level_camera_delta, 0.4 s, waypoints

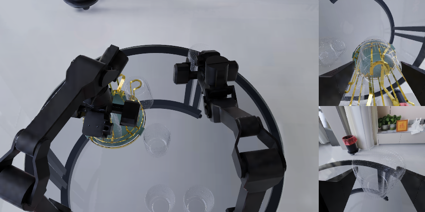R 124 835 609, -14 38 92, 99 9 12, 71. L -145 801 388, -3 100 5, -99 -4 16, 85. Camera 952, 0 88 47, 100 0 0

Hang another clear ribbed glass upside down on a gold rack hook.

R457431445497498537482 L500468498501500500497
